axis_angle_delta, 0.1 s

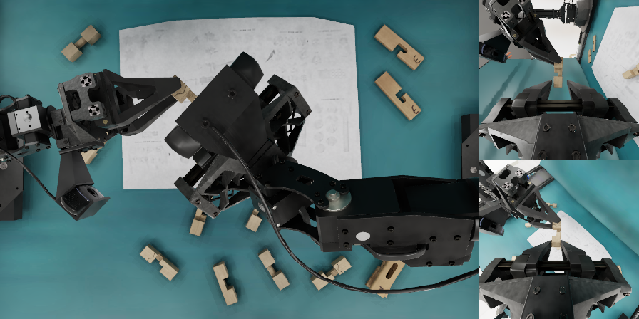R 56 42 240, 47 54 -70, 74 -67 -2, 18. L 87 89 232, 26 -96 -1, 0 1 -100, 35. Camera -4 6 698, 2 0 -100, 1 -100 0

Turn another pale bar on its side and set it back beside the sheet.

right position: -0.2 0.4 0.0; rotation: 0.02 0.75 0.67 0.2; gripper: 0.0
left position: -0.1 0.0 0.0; rotation: -0.68 -0.57 -0.46 0.1; gripper: 0.0
